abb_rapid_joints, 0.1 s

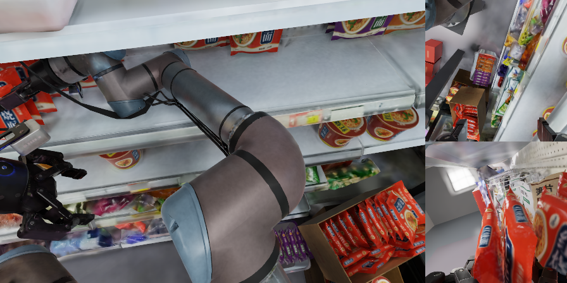R joints 130 -38 49 -150 -30 164, 440 543 101, -27 90 -33, 93 16 -32, 67. L joints 58 -148 127 -94 -104 28, 212 255 101, 23 -44 -87, 89 46 0, 87. Camera 73 1 511, 54 7 -84, 6 -100 -4
T_ROB_R: MoveAbsJ [130.0,-38.0,48.8,-149.9,-30.1,164.0], vmax, fine, tool0;
T_ROB_R: g_MoveTo 66.8;
T_ROB_L: MoveAbsJ [57.5,-148.2,126.7,-94.3,-103.9,27.8], vmax, fine, tool0;
T_ROB_L: g_MoveTo 87.2;

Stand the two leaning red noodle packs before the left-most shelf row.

T_ROB_R: MoveAbsJ [129.8,-37.4,47.9,-149.5,-29.9,163.8], vmax, fine, tool0;
T_ROB_R: g_MoveTo 28.7;
T_ROB_L: g_MoveTo 87.6;
